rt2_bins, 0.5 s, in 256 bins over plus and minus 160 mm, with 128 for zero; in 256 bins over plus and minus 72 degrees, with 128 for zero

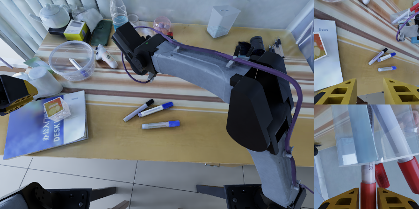R 480 -41 136, 78 -47 -40, 58 80 18, 15. L 247 304 216, 50 -52 -69, 14 -74 65, 25. Camera 56 10 545, 43 -2 -90, -2 -100 1

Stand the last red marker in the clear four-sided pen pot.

0 128 127 127 128 128 128 255 128 128 128 128 128 128 190
